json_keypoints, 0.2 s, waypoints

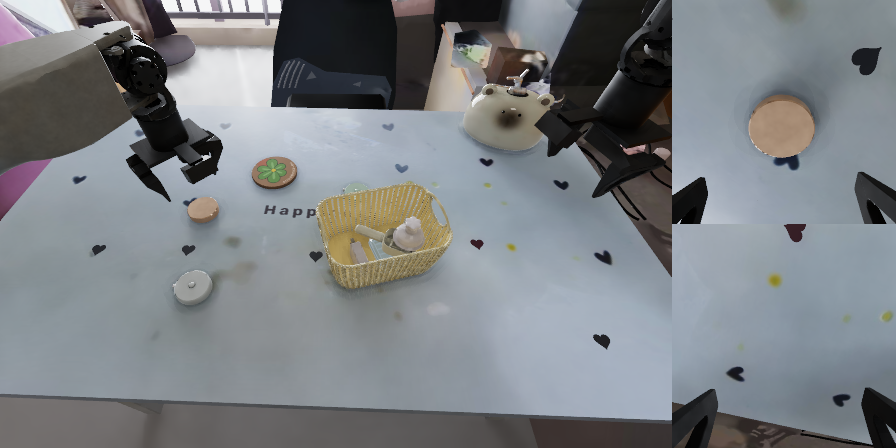R 527 -294 162, 0 0 -100, 96 28 0, 89. L 587 320 79, 1 0 -100, -70 71 -1, 89. Base. Head 0 51. Camera 159 62 492, 63 0 -78, 0 -100 0
{"right": {"points": [527.1, -294.4, 282.0, 474.9, -309.4, 161.9, 579.5, -278.6, 162.1]}, "left": {"points": [585.8, 320.4, 199.2, 548.4, 359.1, 78.9, 624.9, 281.4, 79.5]}, "base": [0.0, 0.0, 0.000], "head": [0.000, 0.894]}

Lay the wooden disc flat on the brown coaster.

{"right": {"points": [527.1, -294.6, 282.1, 474.8, -309.3, 161.9, 579.5, -278.7, 162.2]}, "left": {"points": [585.5, 320.2, 195.6, 548.1, 358.9, 75.1, 625.1, 280.6, 76.1]}}
